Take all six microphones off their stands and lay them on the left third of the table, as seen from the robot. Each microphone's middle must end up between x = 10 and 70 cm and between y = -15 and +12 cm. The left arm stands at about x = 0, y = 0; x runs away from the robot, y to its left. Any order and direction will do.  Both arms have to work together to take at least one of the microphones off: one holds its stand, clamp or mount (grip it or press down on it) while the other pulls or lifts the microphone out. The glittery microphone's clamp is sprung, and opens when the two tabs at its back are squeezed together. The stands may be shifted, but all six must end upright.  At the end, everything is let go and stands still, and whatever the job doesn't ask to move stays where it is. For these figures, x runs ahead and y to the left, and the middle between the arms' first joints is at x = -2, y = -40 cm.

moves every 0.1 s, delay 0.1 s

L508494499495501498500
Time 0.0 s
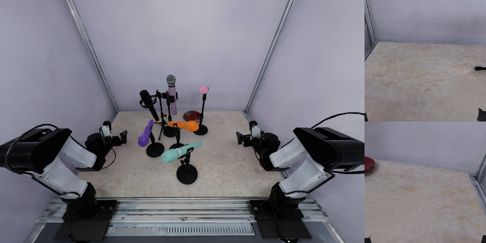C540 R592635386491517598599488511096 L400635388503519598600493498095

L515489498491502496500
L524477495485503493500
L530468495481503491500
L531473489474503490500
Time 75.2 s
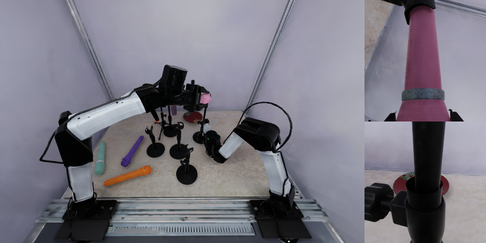C540 R529642402487510599599499513015 L524566366581532548513408538044

L484482459
L484483461
L487487472
L487490477
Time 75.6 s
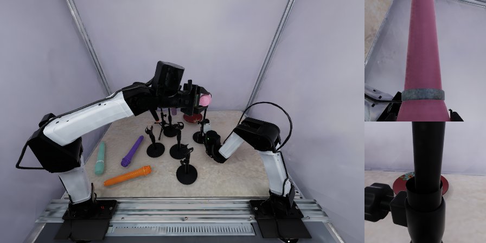C540 R529642402487510599599499513015 L522561353582532547514408538044

L488492483500497501490
L488493484500497501490
L488492485500497501490
L486490489501496500490
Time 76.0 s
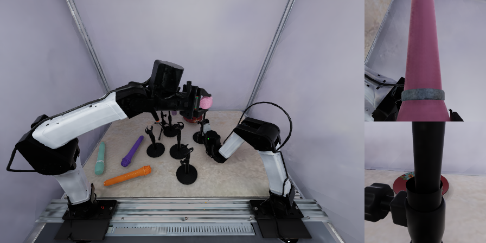C540 R529642402487511599599498513015 L521560347583533546516409538044

L486489492501496499490
L486488493501496499490
L487489493501496499490
L488491493501496500490
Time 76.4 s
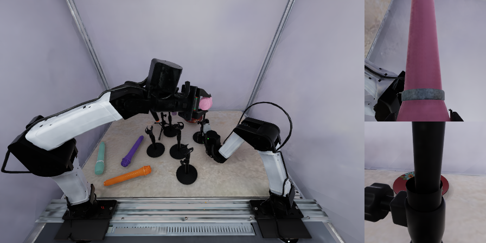C540 R529642402487511599599498513015 L520558344582533546515409538044

L489491494501497499490
L489491497501497499490
L488490500501496498490
L489491501501496499490
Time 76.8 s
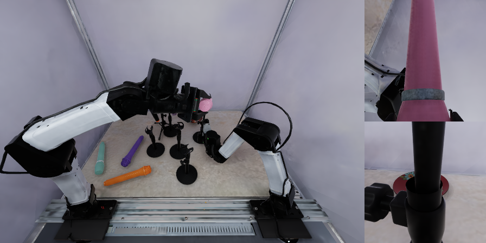C540 R529642402487511599599498513015 L520558343582534546516409538044

L490492501501496499490
L491493500501497499490
L492492500
L494494500
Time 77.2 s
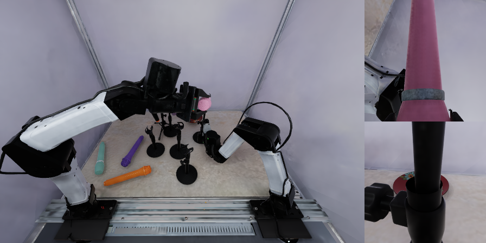C540 R529642402487511599599498513015 L518556343582533548514409538044

L497498501
L501504501
L503507501
L503507500
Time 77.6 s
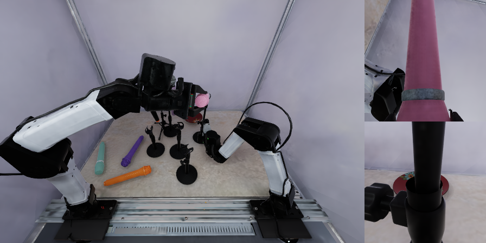C540 R529642402487511599599498513015 L516554343581531549513408537044

L503506500
L503504500
L503502500
L502502500
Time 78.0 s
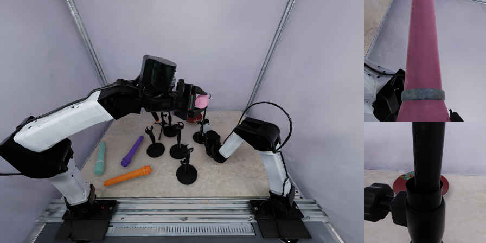C540 R529642402487511599599498513015 L517555343581532549513408538044

L502502500
L502502500
L502502500
L502502500
L502502500
L502502500
L502502500
L502501500
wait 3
L499498500
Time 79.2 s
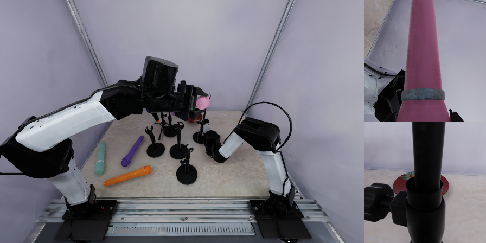C540 R529642402487511599599498513015 L517556343581533549514408538044

L499497500
L487490497503500501490
L474482494505500503490
L475482494505500503490
R502496501 L461479494508499505490
R504493502 L451476497510499505490
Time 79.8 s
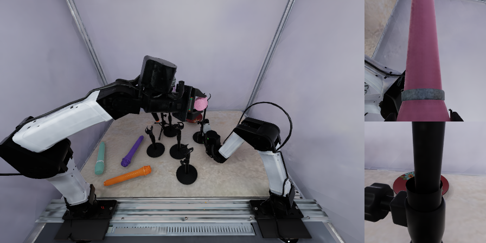C540 R529642402487511599599498513015 L514556342580535549518409536044

R506489503 L442477499512498508490
R507489503 L452483500510498507490
R510489505 L453492504510497510490
R512489506 L454502509511497513490
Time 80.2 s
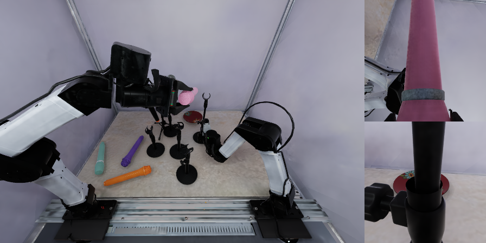C540 R529642402486512598599497515015 L501547339580532551520406528044

R515489508 L448509512511496516490
R514489506 L455505509510497513490
R514489506 L453501509510497512490
R514489505 L452502510511497512490
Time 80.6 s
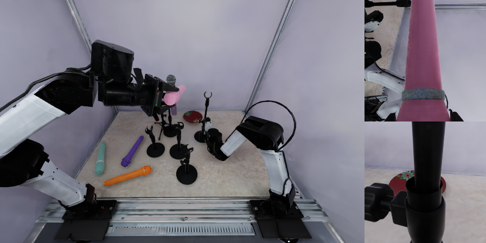C540 R533642405486513598599498514015 L490549341575536555529407520044

R516490506 L447507514511496515490
R513490504 L457507511509497513490
R514489504 L458506513509498512490
R515490504 L460510515509498513490
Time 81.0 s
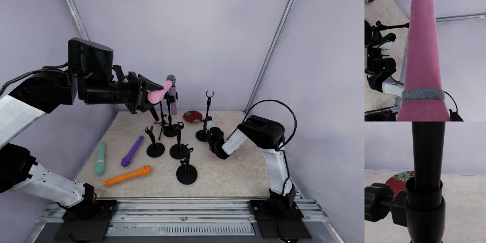C540 R535642407486513598599498514015 L477549345570537561537408514044

R516489505 L455515521509497516490
R515490503 L465511514507499513490
R515490503 L467510514507500513490
R515490503 L467512515507501513490
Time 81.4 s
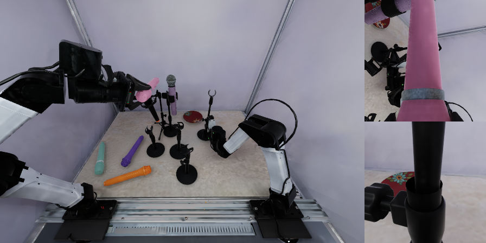C540 R538642409486513598599499514015 L466552352562540568546412510044

R517490504 L461516520507500515490
R514490502 L468513515506500512490
R513494501 L471511513506501512490
R512498500 L472512514506502513490
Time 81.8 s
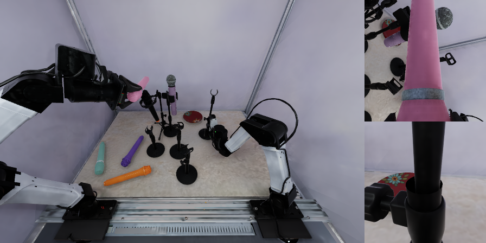C540 R541642411486513598599499514015 L455556359554543572555417508044

R512501500502499500490 L467514520507501514490
R510501499 L472511517506501511490
R507501498 L475510515506503511490
R506501497 L476508516507504511490
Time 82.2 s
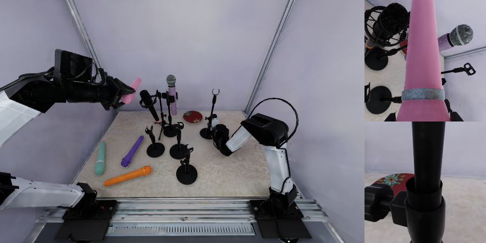C540 R543642412486513598599499514015 L445562365546547575565424508044

R506501496 L471511522508502512490
R506501496 L477508517507502509490
R506501496 L481509517507504509490
R505501497 L482510518507505510490
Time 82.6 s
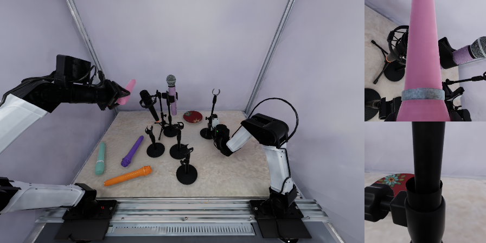C540 R543642412485513598599499515015 L437567372540550577572431507044

R503501499 L476514524507504511490
L481511519506503509490
L486514520506505510490
L489519523505506510490
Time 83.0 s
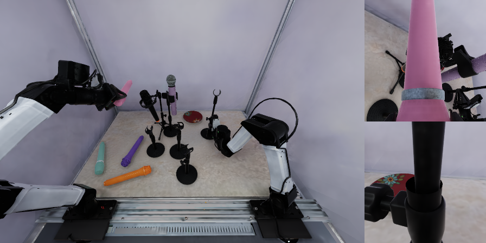C540 R544642411486512598599499515015 L429572378535552578578438505044

L485526528504506512490
L487521524503505509490
L490520523504506509490
L491520523504507509490
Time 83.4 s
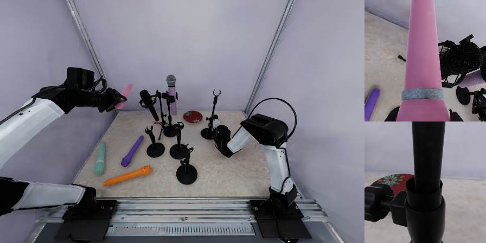C540 R544642411485511598599498515015 L424582385532556577584446504044

L489526526504507511490
L491522522503506509490
L492524522503507509490
L493523523504507509490
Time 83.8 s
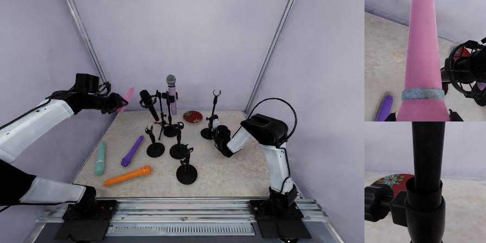C540 R544642411485511598599498515015 L421591391529559575589454501044

L491527527504507510490
L493523523503506508490
L493524523503506508490
L494523524504507509490
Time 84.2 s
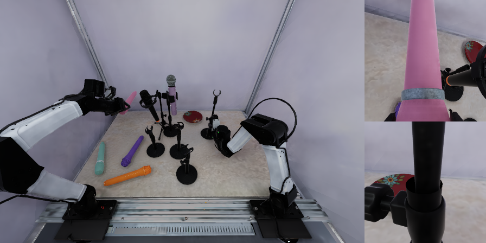C540 R544642411485511598599498515015 L419600398527562573592462498044

L493528527504507510490
L494524522503506508490
L494526522502506508490
L494525523503506509490
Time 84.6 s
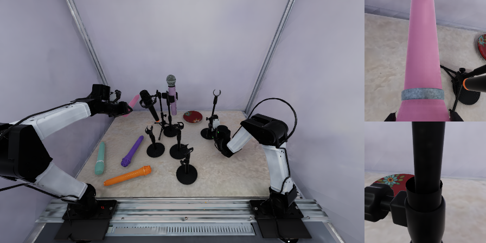C540 R544642411485511598599498515015 L418610404526565572595470493044

L493529528504506510490
L493525522503505508490
L493526522503504509490
L492525523504504509490
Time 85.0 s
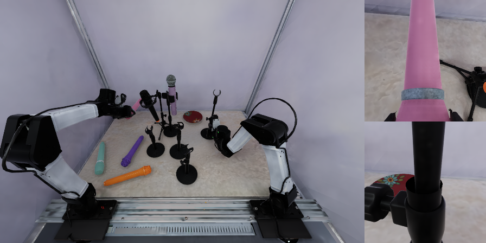C540 R544642411485511598599498515015 L418620410525567570597477488044

L493530528504504511490
L493525523503503509490
L494525524503503510490
L497521526505503510490
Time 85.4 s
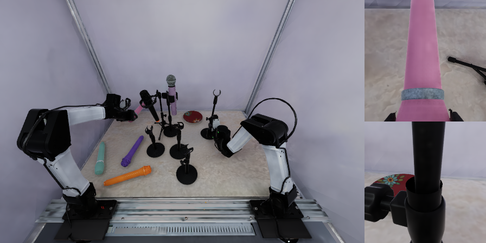C540 R544642411485511598599498515015 L417632416522570568598484485044

L499523531505503511490
L499516527505502509490
L502514527506503508490
L504512527507503508490
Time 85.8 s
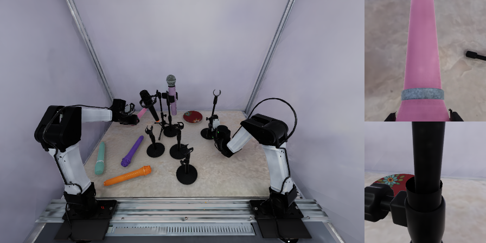C540 R544642411485511598599498515015 L416644421517573566598492483044

L504515529507503508490
L503514525506502507490
L501512518505502505490
L499505515506501503490
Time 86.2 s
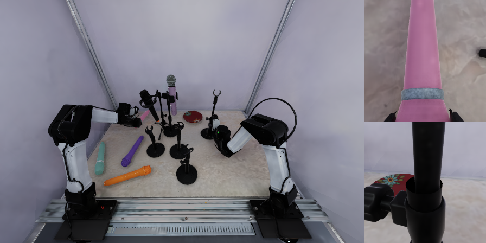C540 R544642411485511598599498515015 L418654425514574565598498480044

L499502514507501502490
L499504511506500501490
L499506508504500501490
L499508505
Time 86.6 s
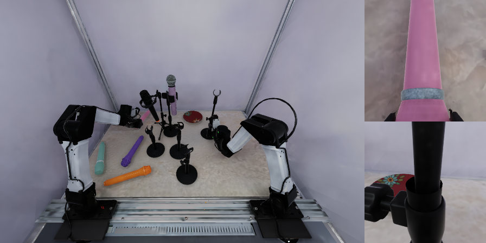C540 R544642411485511598599498515015 L418656428514571568598500480044

L499509502
L499511501
L499511500
L499511500
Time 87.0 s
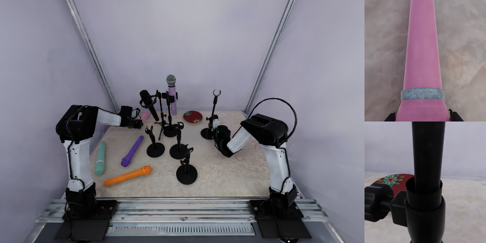C540 R544642411485511598599498515015 L418658428514571569598500480044

L499507500
L499505500
L499502500
L499502500
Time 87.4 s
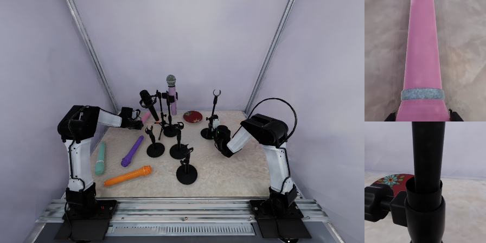C540 R544642411485511598599498515015 L418659429514571569598500480044

L499503499
L499503499
L499503499
L499502499
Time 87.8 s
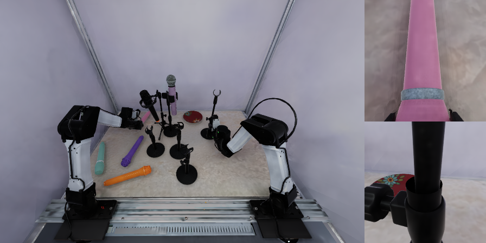C540 R544642411485511598599498515015 L418660428514571569598501480044

hold
hold
hold
hold
R500500499500500500540 L500499500500500500520
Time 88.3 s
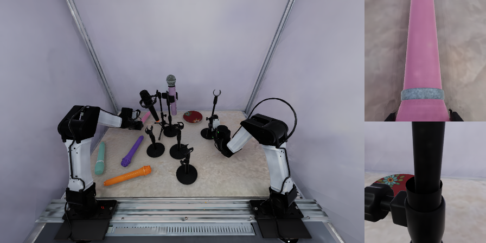C540 R544642411486511598599499515015 L418660428514571569598501480044

R500500500500500500540 L500500500500500500520
R500501499500500500538 L500499500500500500519
R502507498497500498506
R502511497496500497500
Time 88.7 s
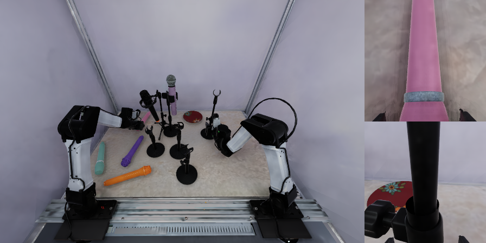C540 R544639412486507599599501514057 L418660429514570570598501480062

R502511497496500497500
R501511497496500497500
R501511497496500497500
R503510487497500498500 L500490501502500500500
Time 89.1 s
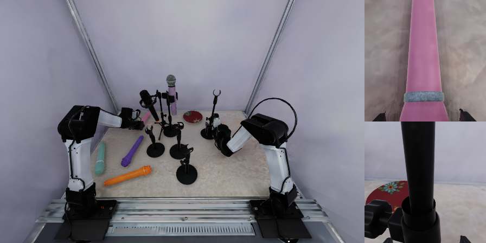C540 R544640413486509599599500514057 L418660429514570570598501480062

R504508476497500498500 L501480503504500499500
R503504467 L501465499506500499500
R500492464502499501500 L501451496508500498500
R497479469506499504500 L501443494509500498500
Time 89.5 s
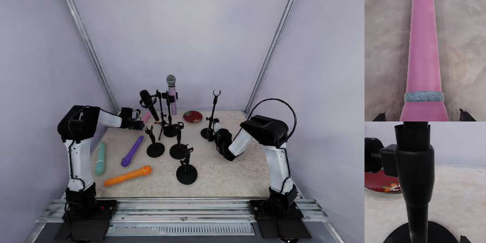C540 R546649404486519597599496515057 L417657428514569571598501480062

R492474474508496505500 L500440487509499497500
R486476477507494505500 L500447479508499497500
R481478477506491505500 L500455470505498496500
R482479481506492505500 L501466475503498497500
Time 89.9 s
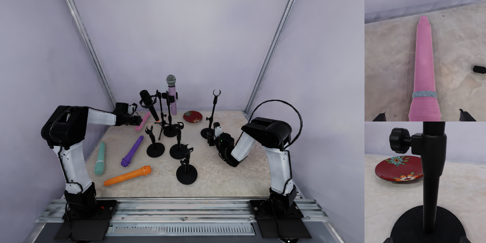C540 R544648396481517597598496520057 L417641423515562577598502480062

R479480487506491505500 L502465475504498496500
R476481493506489505500 L501465473505498496500
R471483494505487505500 L501465466505497496500
R473484495505488504500 L501467473505497496500
